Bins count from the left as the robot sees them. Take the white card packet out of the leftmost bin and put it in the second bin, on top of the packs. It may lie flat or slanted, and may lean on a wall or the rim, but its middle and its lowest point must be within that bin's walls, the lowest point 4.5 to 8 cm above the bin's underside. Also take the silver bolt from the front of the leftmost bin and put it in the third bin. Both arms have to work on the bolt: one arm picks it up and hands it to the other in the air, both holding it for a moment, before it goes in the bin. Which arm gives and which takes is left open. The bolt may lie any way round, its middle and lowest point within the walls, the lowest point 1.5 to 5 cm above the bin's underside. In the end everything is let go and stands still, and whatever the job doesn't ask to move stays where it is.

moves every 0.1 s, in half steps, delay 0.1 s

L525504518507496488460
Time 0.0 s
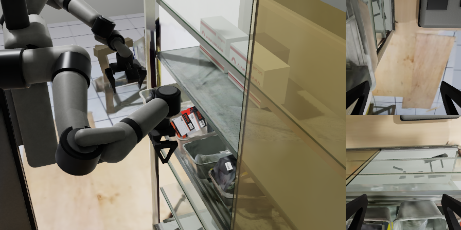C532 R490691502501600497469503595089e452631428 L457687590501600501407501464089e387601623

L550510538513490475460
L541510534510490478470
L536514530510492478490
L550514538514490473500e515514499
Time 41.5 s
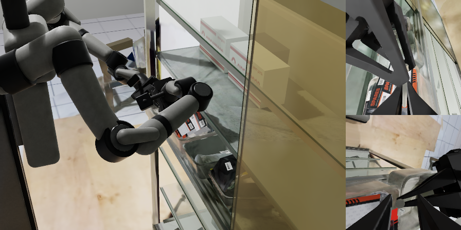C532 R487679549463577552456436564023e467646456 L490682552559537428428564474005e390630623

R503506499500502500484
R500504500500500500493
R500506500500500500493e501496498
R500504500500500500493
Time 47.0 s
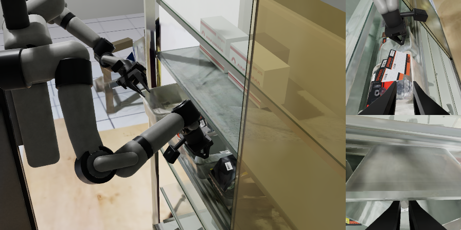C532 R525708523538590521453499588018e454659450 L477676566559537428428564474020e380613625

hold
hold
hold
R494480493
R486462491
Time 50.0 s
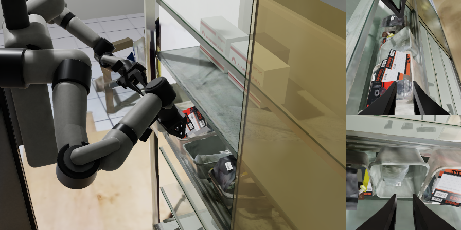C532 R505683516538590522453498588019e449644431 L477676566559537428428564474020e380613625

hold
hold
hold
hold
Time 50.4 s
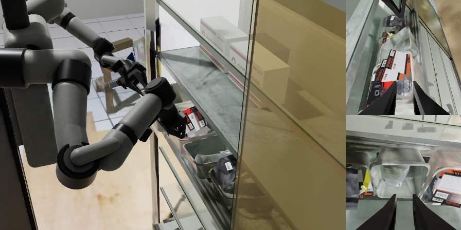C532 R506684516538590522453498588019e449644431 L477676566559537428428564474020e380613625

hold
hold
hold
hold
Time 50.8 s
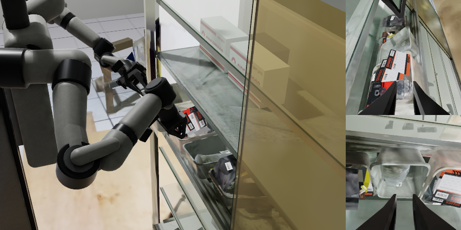C532 R506684516538590522453499588019e449644431 L477676566559537428428564474020e380613625

hold
hold
hold
hold
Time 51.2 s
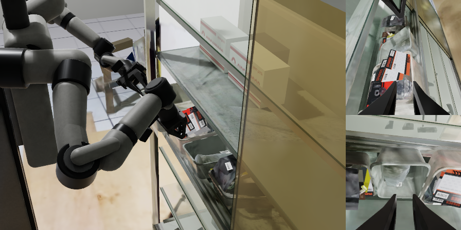C532 R506684516538590522453499588019e449644431 L477676566559537428428564474020e380613625

hold
hold
hold
hold
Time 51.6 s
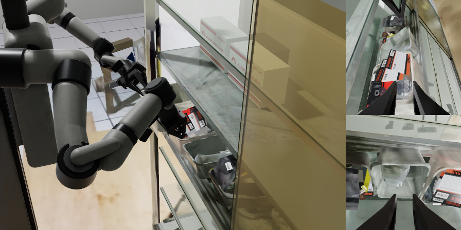C532 R506684516538590522453499588019e449644431 L477676566559537428428564474020e380613625

done
